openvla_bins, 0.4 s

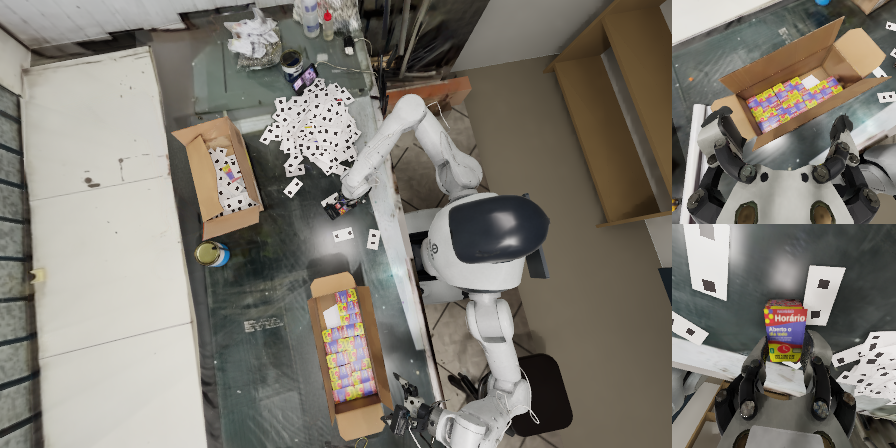R 43 -96 1356, -12 25 96, -60 -79 13, 46. L 164 547 963, -78 -13 61, 29 -94 17, 120. Camera 1388, 0 -17 -99

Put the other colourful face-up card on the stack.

129 129 137 128 129 129 64 128 128 128 128 128 128 255
